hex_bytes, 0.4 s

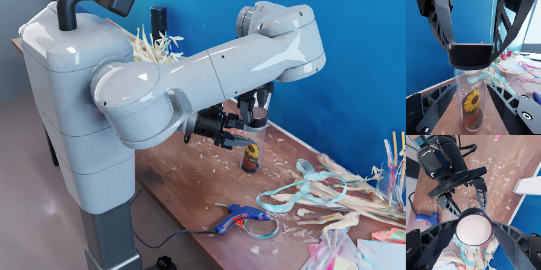R 141 644 1028, 0 100 0, 57 0 82, 68. L 133 715 1027, 97 21 -16, -16 0 -99, 59. Camera 827, 0 57 82, 100 0 0

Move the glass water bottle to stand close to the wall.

8057FC7FF8017F4A2AA99800800800800800800C36
